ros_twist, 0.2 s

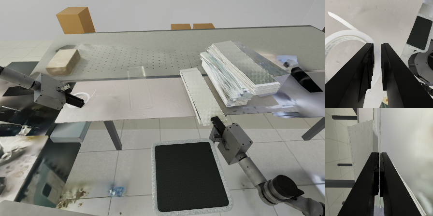R 560 -148 45, 90 43 0, 0 1 100, 1. L 564 448 75, 35 -47 -81, -80 -60 0, 10. Base. Head 8 46. Camera 126 8 549, 69 11 -72, 14 -99 -2

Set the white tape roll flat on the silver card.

right_twist: {linear: {x: 0.000, y: 0.002, z: -0.011}, angular: {x: 0.01, y: 0.02, z: 0.02}}
right_gripper: {position: 0.000}
left_twist: {linear: {x: 0.000, y: 0.000, z: 0.000}, angular: {x: 0.00, y: 0.00, z: 0.00}}
left_gripper: {position: 0.000}
cmd_vel: {linear: {x: 0.000, y: 0.000}, angular: {z: 0.00}}
head: {pan: 0.00, tilt: 0.00}
